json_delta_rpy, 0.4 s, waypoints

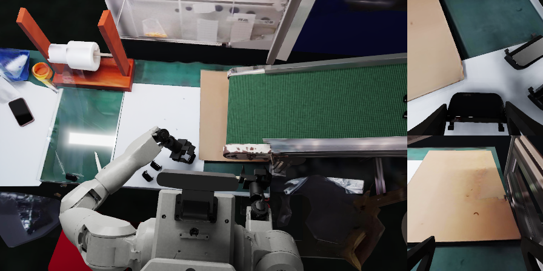R 355 -229 145, 92 4 -39, 3 -100 -4, 89. L 414 62 36, -22 -63 -74, -95 32 0, 58. Camera 16 -10 1423, 35 1 -94, 8 -100 2

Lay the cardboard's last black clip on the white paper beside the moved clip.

{"right": {"position": {"x": -1.0, "y": -1.9, "z": -1.0}}, "left": {"position": {"x": -3.1, "y": 2.8, "z": -11.7}, "rotation": {"roll": 0.0, "pitch": -0.3, "yaw": 0.4}, "grip": 0.57}}
